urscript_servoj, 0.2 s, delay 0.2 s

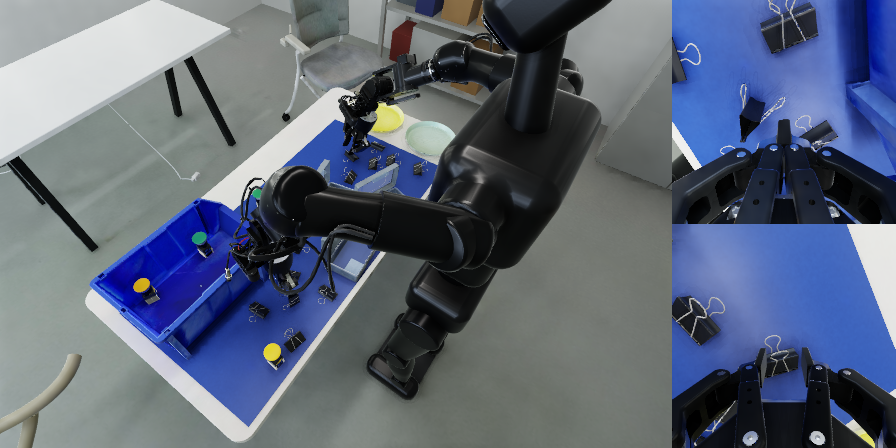R joints 75 -14 -24 34 -114 20 34, 509 -227 53, 31 14 -94, 87 -45 22, 39. L joints -94 32 55 -81 -48 4 33, 338 315 70, 0 0 -100, 96 -27 0, 0. Camera -49 608 957, 35 -48 -80, -81 -59 0
servoj([1.3037, -0.2422, -0.4158, 0.5934, -1.9983, 0.3435, 0.5909]) # right
rq_move(142) # right
servoj([-1.6469, 0.5610, 0.9622, -1.4095, -0.8419, 0.0746, 0.5752]) # left
rq_move(255) # left

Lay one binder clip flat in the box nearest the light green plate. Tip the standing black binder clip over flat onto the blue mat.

servoj([1.2703, -0.1967, -0.4208, 0.5184, -2.0011, 0.3258, 0.6072]) # right
rq_move(221) # right
servoj([-1.6282, 0.5261, 1.0311, -1.4300, -0.8783, 0.0487, 0.4929]) # left
